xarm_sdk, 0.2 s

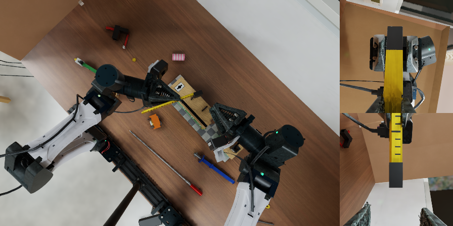R 377 19 342, -3 99 -13, 20 14 97, 37. L 318 124 339, 52 -86 2, 20 15 97, 14. Camera 236 56 911, 7 8 -99, 72 -69 -1
right.set_servo_cartesian([376.8, 18.8, 342.3, 97.8, -11.8, -179.8])
right.set_gripper_position(339)
left.set_servo_cartesian([317.6, 124.1, 339.0, 88.7, 14.2, 30.8])
left.set_gripper_position(124)

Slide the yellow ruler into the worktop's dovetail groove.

right.set_servo_cartesian([374.0, 38.9, 337.4, 99.3, -13.1, -183.5])
right.set_gripper_position(333)
left.set_servo_cartesian([317.7, 124.3, 338.9, 88.8, 14.2, 30.9])
left.set_gripper_position(0)
